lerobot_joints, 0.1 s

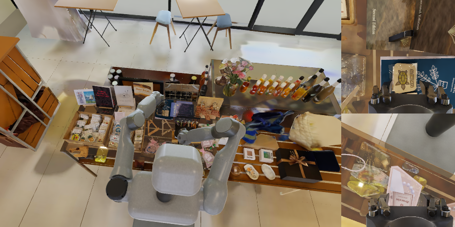R joints 50 73 -117 106 -21 24 -32, 375 -82 12, 0 0 -100, -43 90 0, 67. L joints 149 86 -64 -34 119 -13 -50, 721 119 48, 21 -6 -98, 98 3 21, 60. Camera -127 -16 1395, 53 3 -85, 10 -99 3
{"right_j1.pos": 49.7, "right_j2.pos": 73.5, "right_j3.pos": -117.3, "right_j4.pos": 105.8, "right_j5.pos": -21.0, "right_j6.pos": 23.8, "right_j7.pos": -31.9, "right_grip.pos": 75, "left_j1.pos": 149.2, "left_j2.pos": 85.7, "left_j3.pos": -63.8, "left_j4.pos": -34.0, "left_j5.pos": 119.1, "left_j6.pos": -12.5, "left_j7.pos": -50.0, "left_grip.pos": 68}

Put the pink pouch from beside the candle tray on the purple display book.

{"right_j1.pos": 49.1, "right_j2.pos": 72.5, "right_j3.pos": -116.4, "right_j4.pos": 105.7, "right_j5.pos": -21.1, "right_j6.pos": 24.1, "right_j7.pos": -33.0, "right_grip.pos": 61, "left_j1.pos": 149.3, "left_j2.pos": 85.7, "left_j3.pos": -63.7, "left_j4.pos": -34.1, "left_j5.pos": 119.1, "left_j6.pos": -12.5, "left_j7.pos": -50.1, "left_grip.pos": 70}
